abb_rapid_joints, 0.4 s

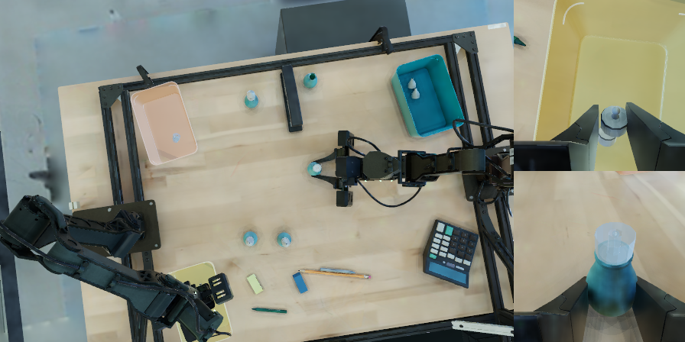R joints -8 116 32 56 1 0, 77 -31 25, 17 87 -47, 98 -19 0, 28. L joints -44 70 35 -34 11 29, -205 307 73, -39 -11 -91, -25 97 -1, 18. Camera 34 131 1009, 6 -1 -100, -15 -99 0
T_ROB_R: MoveAbsJ [-8.5,115.9,32.3,56.4,0.7,0.0], vmax, fine, tool0;
T_ROB_R: g_MoveTo 28.5;
T_ROB_L: MoveAbsJ [-44.2,70.3,35.4,-33.7,11.0,28.8], vmax, fine, tool0;
T_ROB_L: g_MoveTo 18.5;

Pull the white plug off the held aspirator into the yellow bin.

T_ROB_R: g_MoveTo 15.2;
T_ROB_L: MoveAbsJ [-47.1,77.9,36.1,-30.0,8.1,26.7], vmax, fine, tool0;
T_ROB_L: g_MoveTo 8.3;
